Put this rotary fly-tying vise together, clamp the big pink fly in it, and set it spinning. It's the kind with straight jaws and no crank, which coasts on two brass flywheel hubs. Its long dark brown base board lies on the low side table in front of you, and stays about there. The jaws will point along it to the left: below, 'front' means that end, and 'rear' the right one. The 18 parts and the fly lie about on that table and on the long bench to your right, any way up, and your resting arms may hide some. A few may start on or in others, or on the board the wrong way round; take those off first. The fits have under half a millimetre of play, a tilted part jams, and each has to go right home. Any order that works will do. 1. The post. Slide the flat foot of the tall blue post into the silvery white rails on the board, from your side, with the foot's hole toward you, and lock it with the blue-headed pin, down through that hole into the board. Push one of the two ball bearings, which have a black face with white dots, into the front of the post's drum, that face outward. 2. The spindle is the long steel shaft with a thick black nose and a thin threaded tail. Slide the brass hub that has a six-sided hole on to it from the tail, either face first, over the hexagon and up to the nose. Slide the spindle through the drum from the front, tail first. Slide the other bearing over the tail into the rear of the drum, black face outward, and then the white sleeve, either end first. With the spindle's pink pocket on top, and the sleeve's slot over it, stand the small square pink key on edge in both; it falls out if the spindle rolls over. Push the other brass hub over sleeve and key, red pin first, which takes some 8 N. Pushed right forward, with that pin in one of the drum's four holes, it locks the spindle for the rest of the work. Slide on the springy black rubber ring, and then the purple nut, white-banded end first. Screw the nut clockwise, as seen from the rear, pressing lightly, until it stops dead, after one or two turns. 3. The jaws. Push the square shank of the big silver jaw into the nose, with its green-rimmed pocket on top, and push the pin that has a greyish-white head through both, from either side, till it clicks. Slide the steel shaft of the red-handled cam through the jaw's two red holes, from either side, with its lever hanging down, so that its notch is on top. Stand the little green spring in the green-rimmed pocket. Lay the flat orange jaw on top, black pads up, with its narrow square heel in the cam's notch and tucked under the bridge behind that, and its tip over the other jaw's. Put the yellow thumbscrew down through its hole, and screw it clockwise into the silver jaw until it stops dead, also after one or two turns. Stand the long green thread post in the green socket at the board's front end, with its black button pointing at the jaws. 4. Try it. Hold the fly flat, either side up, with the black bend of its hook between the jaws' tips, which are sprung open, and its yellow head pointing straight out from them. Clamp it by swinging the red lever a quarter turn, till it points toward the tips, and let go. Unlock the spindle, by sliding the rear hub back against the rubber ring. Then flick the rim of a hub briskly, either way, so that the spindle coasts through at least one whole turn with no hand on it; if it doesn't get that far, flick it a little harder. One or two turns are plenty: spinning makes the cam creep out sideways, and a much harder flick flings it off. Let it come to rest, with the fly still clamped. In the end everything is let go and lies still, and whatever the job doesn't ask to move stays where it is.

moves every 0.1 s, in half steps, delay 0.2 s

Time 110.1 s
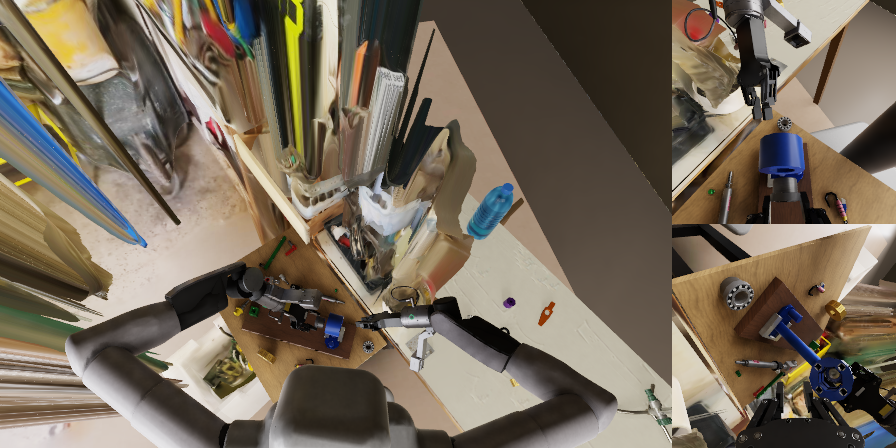C562 R518779321421561511443435450022e623710262 L488777320561578484475500403035e387694285

R495480522491510516500
R495486516493508512500
R493486514493506512500
R489484517491506516500
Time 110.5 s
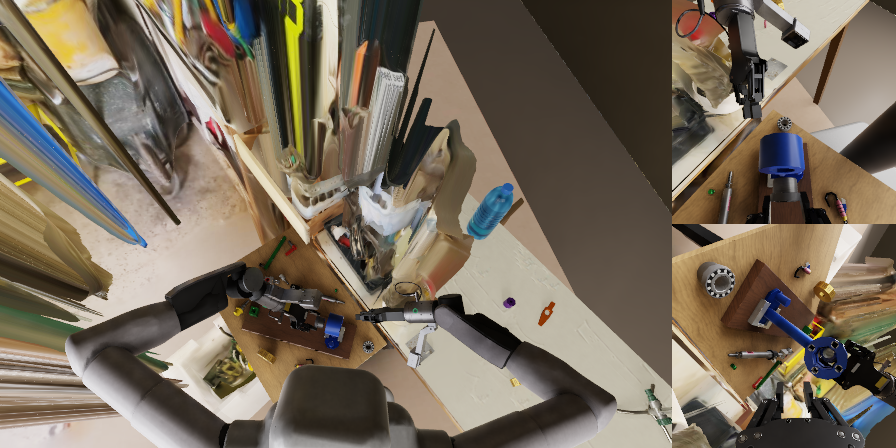C562 R518776325416553512448426458022e623711262 L488777320561578484475500403035e387694285

R487482521489508521500e492520504
R493492514493506512500e496518500
R491494510493506512500
R485488515489508519500
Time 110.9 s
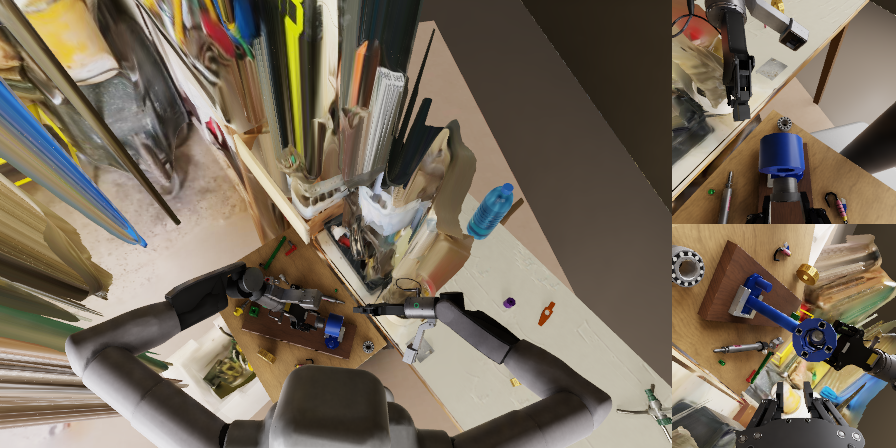C562 R515772328411543513455418465022e622713263 L488777320561578484475500403035e387694285

R483488517489508521500
R485494513491506516500
R488496509493504512500
R488496507495502510500
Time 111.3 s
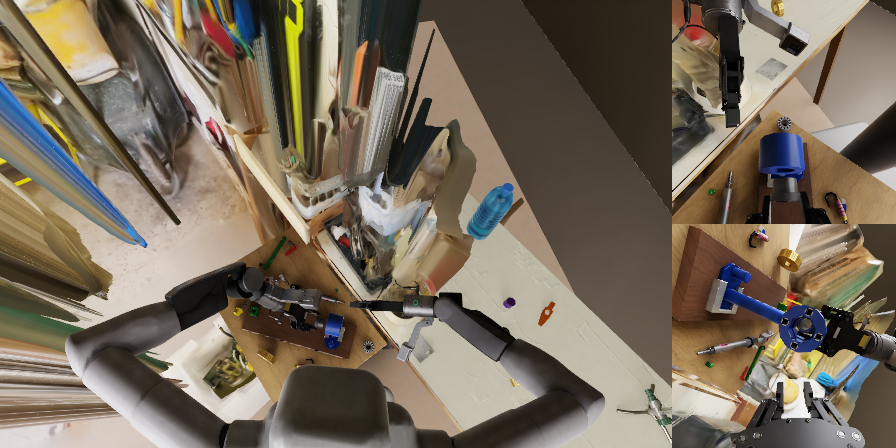C562 R513769331407533516464411473022e621716264 L488777320561578484475500403035e387694285

R490496506495502510500
R490498506495504510500
R492498506496504508500
R494498502496502506500
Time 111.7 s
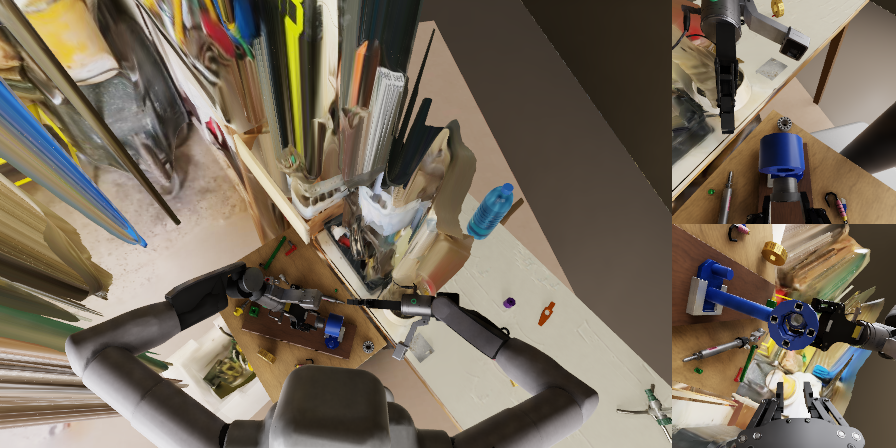C562 R510768332405526516471407478022e619718266 L488777320561578484475500403035e387694285

R494498504496500506500
R492500504496500506500
R490500503496502506500
R490498503496502506500
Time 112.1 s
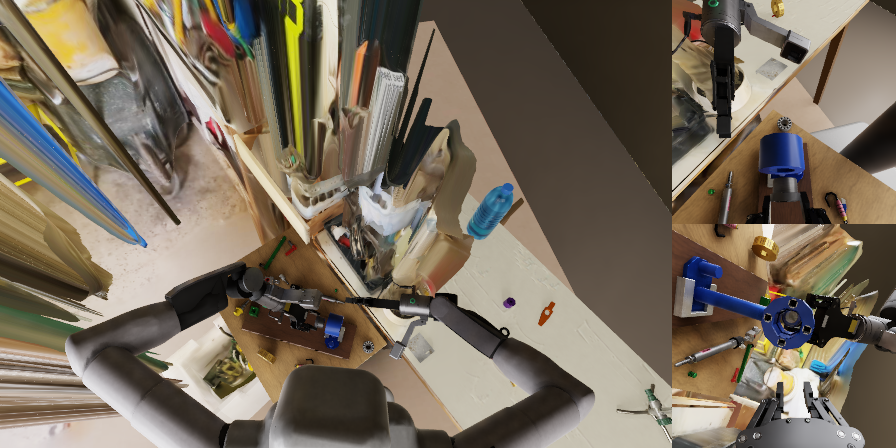C562 R509768333404522517475405480022e618719266 L488777320561578484475500403035e387694285

R492498502496502508500
R492498504496502508500
R492500502496502506500
R492498502496502506500
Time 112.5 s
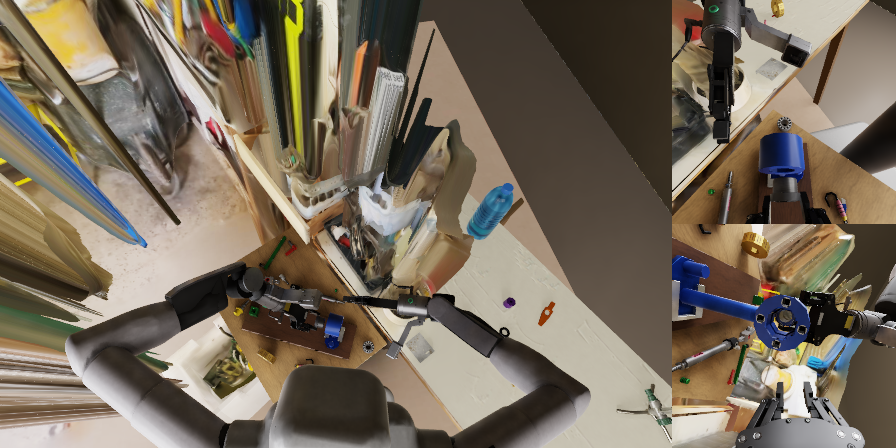C562 R507767334403517518480404483022e617721267 L488777320561578484475500403035e387694285

R492498502496502508500
R494500504496500506500
R496502502
hold
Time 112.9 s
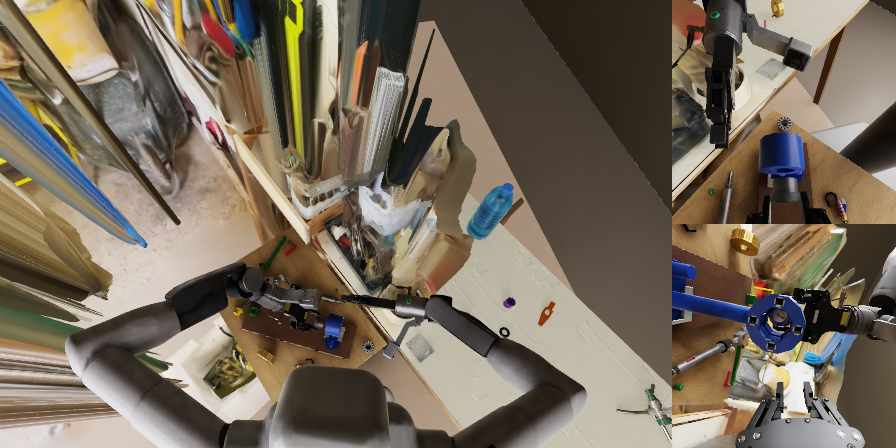C562 R506767335403513519484402486022e617722268 L488777320561578484475500403035e387694285

hold
hold
L504498502
L510496503500502500490
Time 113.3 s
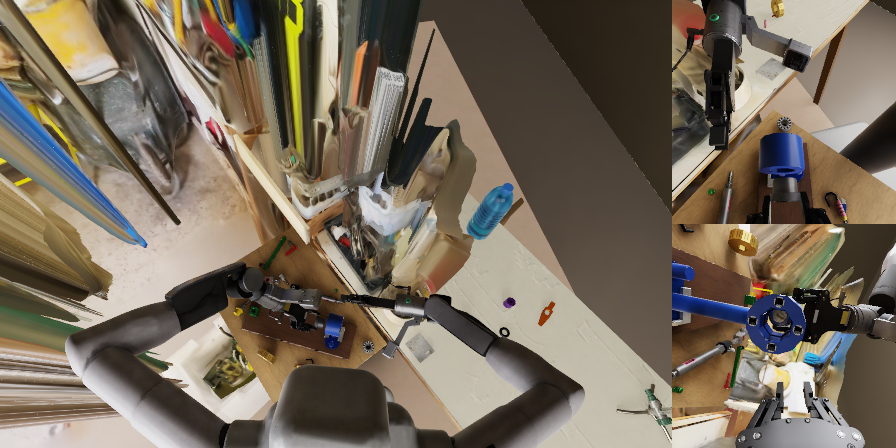C562 R506767335403513519485402486022e616723268 L488777320561578484475500403035e387694285

L512494503
L506496504
hold
hold
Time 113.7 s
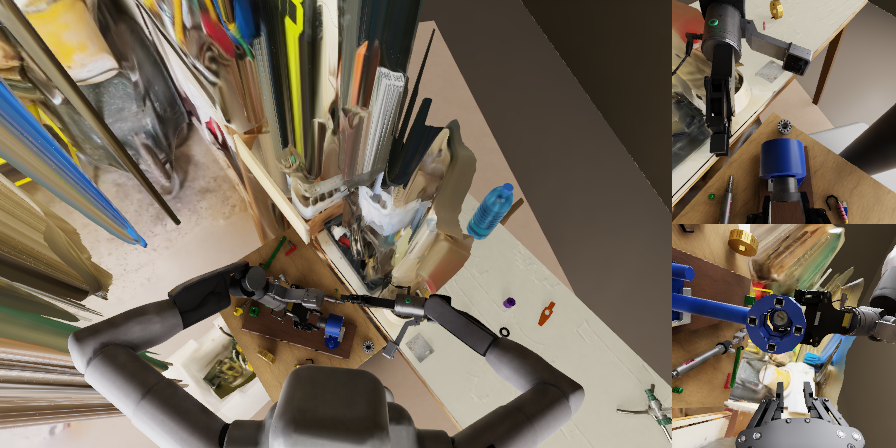C562 R505767335403513519485402487022e616723268 L490776320561577484474500403035e388694286

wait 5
L504500500
L508500500
L510500497
L510500497
L506500496
L504500496
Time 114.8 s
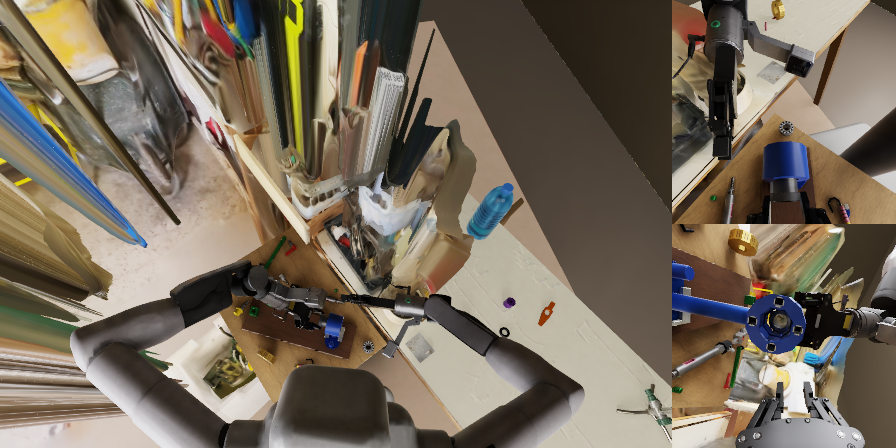C562 R505767335403513519485402486022e616723268 L491776321561578484474500403035e388694287

L504500498
L504500498
L504500498
L504500498
L502500498
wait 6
L498500498
L492500500
L490500501
L490502503
L494502500
